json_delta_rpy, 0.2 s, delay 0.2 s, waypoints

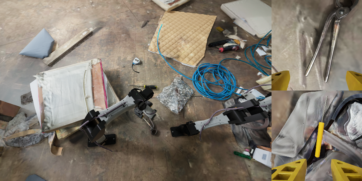R 100 -754 131, 12 -20 -97, 24 -94 23, 30. L 148 -24 132, -17 -33 -93, -69 71 -13, 70. Camera -43 80 902, 42 -6 -90, -11 -99 1

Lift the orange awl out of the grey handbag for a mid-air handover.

{"right": {"position": {"x": -2.5, "y": -5.4, "z": 2.6}, "rotation": {"roll": -0.9, "pitch": 0.2, "yaw": 0.3}, "grip": 0.31}, "left": {"position": {"x": -27.6, "y": -17.7, "z": -21.1}, "rotation": {"roll": -1.6, "pitch": 0.7, "yaw": -9.9}, "grip": 0.73}}
